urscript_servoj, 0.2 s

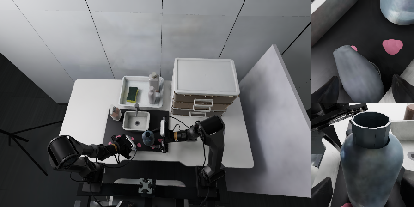R joints 27 117 -26 -65 -63 6, 180 -8 78, -1 92 -40, 100 0 -2, 82. L joints -47 89 -4 -1 -23 1, 152 139 29, 38 -41 -83, -74 -67 0, 63. Camera -86 -45 1047, 46 3 -89, 4 -100 -1
servoj([0.4753, 2.0448, -0.4612, -1.1352, -1.0967, 0.0971]) # right
rq_move(46) # right
servoj([-0.8167, 1.5485, -0.0758, -0.0121, -0.4090, 0.0138]) # left
rq_move(94) # left

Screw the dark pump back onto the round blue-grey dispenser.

servoj([0.5084, 2.0639, -0.4911, -1.0933, -1.1147, 0.0781]) # right
rq_move(45) # right
servoj([-0.8148, 1.5570, -0.0812, -0.0047, -0.4375, 0.0077]) # left
rq_move(90) # left
